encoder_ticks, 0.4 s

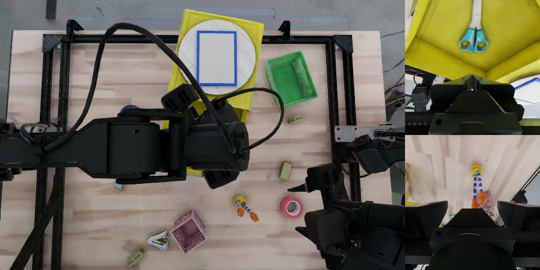R joints 32 69 67 -62 11 20, -120 -208 220, -8 49 -87, -99 -17 0, 78. L joints 1 121 129 -71 -14 -24, 46 -31 243, 24 -44 -87, 88 48 0, 0. Camera 1 3 699, 8 -2 -100, 0 -100 2
2412,2834,2815,1347,2169,2273,78,2060,3428,3511,1236,1892,1773,0

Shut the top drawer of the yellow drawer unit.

2412,2834,2815,1347,2169,2273,79,2033,3389,3447,1279,1863,1750,0
